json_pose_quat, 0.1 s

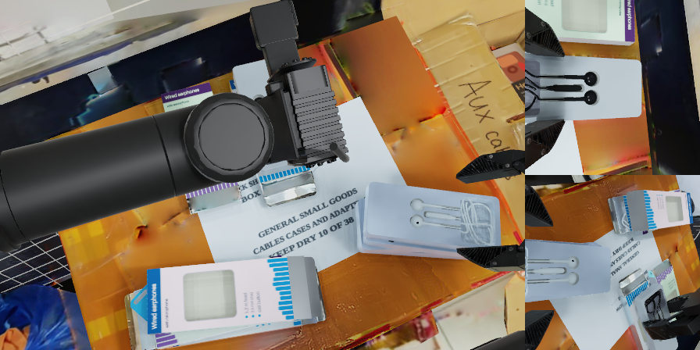R 266 -232 101, 28 61 -74, 92 -39 2, 92. L 464 -50 63, 42 -1 -91, -1 -100 0, 72. Camera 164 54 698, 34 -10 -94, -28 -96 0
{"right": {"position": [0.266, -0.232, 0.101], "rotation": [0.188, -0.776, -0.519, -0.305], "gripper": 0.092}, "left": {"position": [0.464, -0.050, 0.063], "rotation": [0.003, 0.977, -0.006, 0.215], "gripper": 0.072}}

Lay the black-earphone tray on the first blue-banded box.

{"right": {"position": [0.264, -0.233, 0.100], "rotation": [0.193, -0.789, -0.510, -0.285], "gripper": 0.093}, "left": {"position": [0.466, -0.050, 0.059], "rotation": [0.003, 0.977, -0.002, 0.213], "gripper": 0.031}}
